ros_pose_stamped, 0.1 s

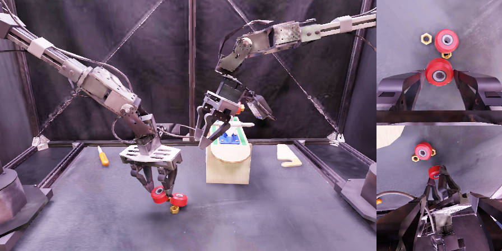R 33 -7 194, -12 40 -91, -99 -8 10, 57. L 29 91 65, 9 -26 -96, -53 -83 17, 43. Camera -467 43 409, 94 -4 -34, -4 -100 0
right_pose: {position: {x: 0.0328, y: -0.0067, z: 0.1939}, orientation: {x: -0.710, y: 0.671, z: 0.184, w: 0.104}}
right_gripper: {position: 0.0567}
left_pose: {position: {x: 0.0291, y: 0.0913, z: 0.0647}, orientation: {x: 0.953, y: -0.269, z: 0.081, w: 0.111}}
left_gripper: {position: 0.0435}

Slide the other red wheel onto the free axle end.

right_pose: {position: {x: 0.0328, y: -0.0067, z: 0.1939}, orientation: {x: -0.711, y: 0.671, z: 0.183, w: 0.104}}
right_gripper: {position: 0.0571}
left_pose: {position: {x: 0.0281, y: 0.0887, z: 0.0706}, orientation: {x: 0.952, y: -0.270, z: 0.083, w: 0.120}}
left_gripper: {position: 0.0000}
